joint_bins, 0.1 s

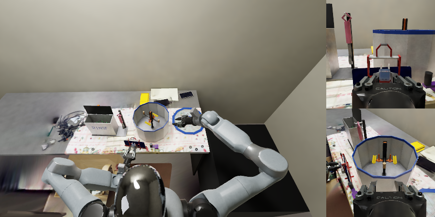R joints -122 -26 87 98 81 -24 -30, 567 -163 256, 43 63 -65, 83 -56 1, 44. L joints 161 39 -70 -119 -56 -41 -71, 482 158 83, 96 -20 -20, -20 -98 0, 27. Camera -51 -62 1164, 64 -2 -77, -5 -100 -2

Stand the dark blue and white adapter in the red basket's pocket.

128 128 128 128 128 128 128 111 128 128 128 128 128 128 128 0
